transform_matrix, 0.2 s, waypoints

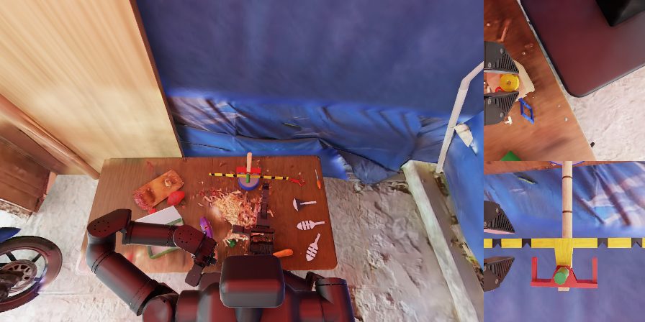R 447 -87 238, 99 -12 1, -1 0 100, 32. L 172 173 74, 1 0 -100, 45 89 0, 24. Camera 64 8 1268, 45 1 -90, -1 -100 -1
right matrix: 0.124 -0.006 0.992 0.447 0.992 0.000 -0.124 -0.087 0.000 1.000 0.006 0.238; gripper: 0.032
left matrix: -0.894 0.448 0.007 0.172 0.448 0.894 -0.003 0.173 -0.008 0.000 -1.000 0.074; gripper: 0.024

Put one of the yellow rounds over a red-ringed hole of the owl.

right matrix: 0.122 -0.006 0.992 0.447 0.992 0.001 -0.122 -0.087 0.000 1.000 0.006 0.237
left matrix: -0.891 0.455 0.000 0.173 0.455 0.891 -0.003 0.172 -0.002 -0.003 -1.000 0.067; gripper: 0.000
